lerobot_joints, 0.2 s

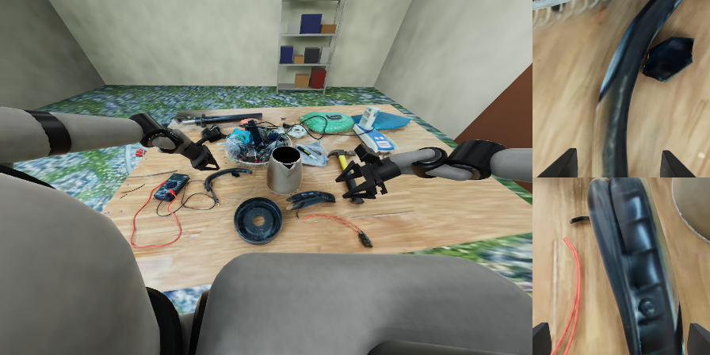R joints -65 89 -78 -118 40 -11 -56, 364 -166 103, -1 77 -64, 100 2 0, 60. L joints -77 67 -84 -89 51 17 -42, 508 272 64, 29 -46 -84, -85 -52 -1, 37. Torso joints 334. Base. Camera 64 59 449, 70 2 -71, 2 -100 -1
{"right_j1.pos": -65.0, "right_j2.pos": 89.1, "right_j3.pos": -78.4, "right_j4.pos": -117.8, "right_j5.pos": 40.4, "right_j6.pos": -10.8, "right_j7.pos": -56.5, "right_grip.pos": 67, "left_j1.pos": -76.7, "left_j2.pos": 66.9, "left_j3.pos": -83.6, "left_j4.pos": -89.2, "left_j5.pos": 50.9, "left_j6.pos": 16.5, "left_j7.pos": -42.3, "left_grip.pos": 41, "t1.pos": 334.0, "forward.pos": 0.0, "left.pos": 0.0, "turn_left.pos": 0.0}

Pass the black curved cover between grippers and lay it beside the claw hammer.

{"right_j1.pos": -65.0, "right_j2.pos": 89.1, "right_j3.pos": -78.4, "right_j4.pos": -117.8, "right_j5.pos": 40.4, "right_j6.pos": -10.8, "right_j7.pos": -56.5, "right_grip.pos": 68, "left_j1.pos": -76.0, "left_j2.pos": 66.4, "left_j3.pos": -83.4, "left_j4.pos": -88.8, "left_j5.pos": 50.9, "left_j6.pos": 16.5, "left_j7.pos": -42.0, "left_grip.pos": 42, "t1.pos": 334.0, "forward.pos": 0.0, "left.pos": 0.0, "turn_left.pos": 0.0}
